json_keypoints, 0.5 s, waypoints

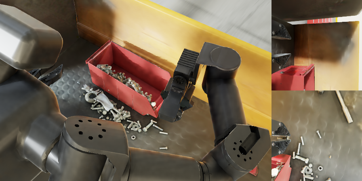R 388 -199 86, -2 5 -100, -25 97 6, 7. L 300 236 101, 99 3 -14, 3 -100 0, 33. Camera -128 -453 1012, 46 36 -81, 62 -79 0
{"right": {"points": [391.0, -204.9, 205.5, 391.5, -212.0, 84.9, 384.8, -185.6, 86.4]}, "left": {"points": [180.7, 232.4, 118.0, 300.3, 209.1, 101.4, 298.8, 262.5, 101.5]}}

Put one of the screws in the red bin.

{"right": {"points": [463.2, -95.1, 188.8, 463.7, -89.6, 68.5, 464.3, -69.7, 71.1]}, "left": {"points": [180.7, 232.3, 118.1, 300.3, 208.9, 101.4, 298.8, 262.5, 101.6]}}
